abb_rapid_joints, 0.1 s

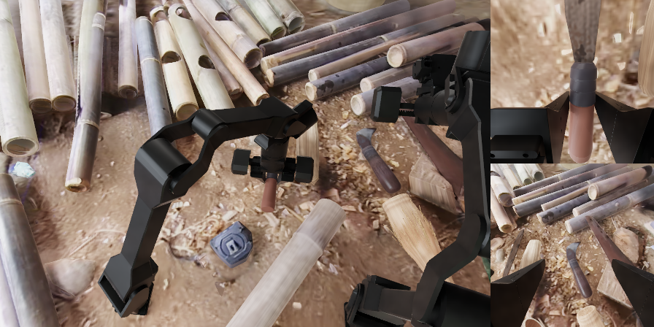R joints -14 76 74 -45 -9 -10, 359 -291 249, 69 -1 -73, 0 -100 1, 86. L joints -41 122 89 -56 0 -38, 302 -33 17, 1 -1 -100, -5 -100 1, 26. Camera -112 -13 726, 54 6 -84, 10 -100 0
T_ROB_R: MoveAbsJ [-13.9,75.6,73.6,-45.3,-9.0,-10.3], vmax, fine, tool0;
T_ROB_R: g_MoveTo 85.8;
T_ROB_L: MoveAbsJ [-40.9,122.1,89.1,-56.2,0.0,-37.9], vmax, fine, tool0;
T_ROB_L: g_MoveTo 25.6;

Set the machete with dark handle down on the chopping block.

T_ROB_R: g_MoveTo 86.0;
T_ROB_L: MoveAbsJ [-40.8,122.5,89.0,-56.0,0.1,-37.9], vmax, fine, tool0;
T_ROB_L: g_MoveTo 0.0;
